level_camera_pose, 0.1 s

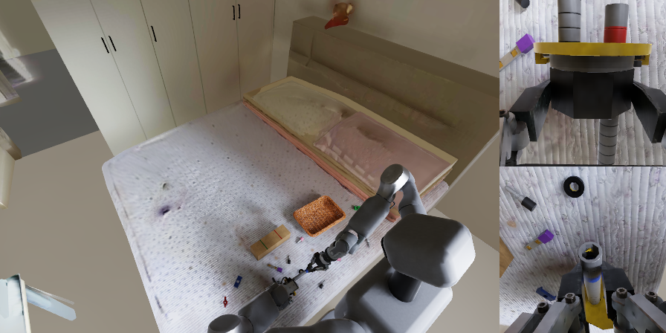R 302 1343 541, -45 89 -5, 51 21 -83, 18. L 181 1384 454, 25 89 39, 52 22 -83, 64. Camera 1495, 0 73 69, 100 0 0
R576836385455589495551521417018 L545846364525589539552522417064

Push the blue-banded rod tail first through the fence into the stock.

R575836384455589495551522417000 L545846364525589539552522417045
